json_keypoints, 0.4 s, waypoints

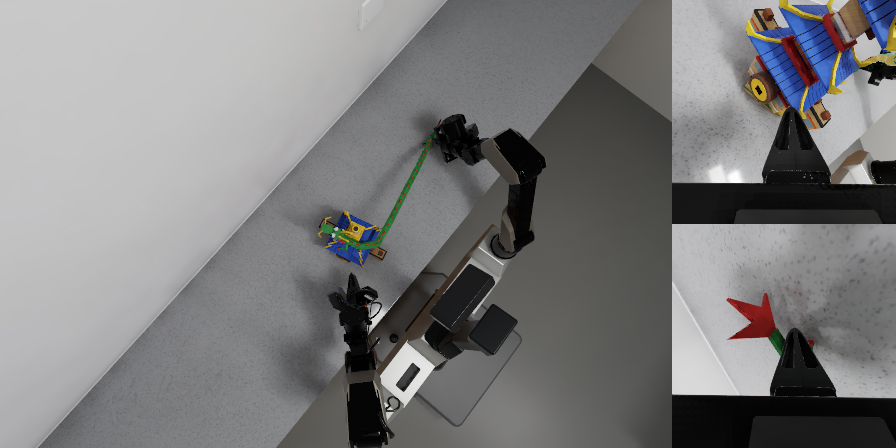R 383 -467 26, 51 -22 -83, -79 27 -56, 0. L 288 81 151, 63 -61 -48, -35 -78 53, 0. Camera 294 142 1303, 11 -12 -99, -75 -67 0
{"right": {"points": [322.0, -439.8, 126.1, 391.1, -469.2, 32.0, 375.3, -463.9, 20.8]}, "left": {"points": [212.2, 154.0, 208.1, 284.9, 73.3, 156.2, 291.9, 88.8, 145.6]}}

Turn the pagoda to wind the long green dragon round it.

{"right": {"points": [322.0, -439.9, 126.0, 391.0, -469.4, 31.9, 375.3, -464.0, 20.8]}, "left": {"points": [180.6, 65.1, 224.3, 265.9, 8.5, 161.0, 267.3, 25.6, 150.7]}}
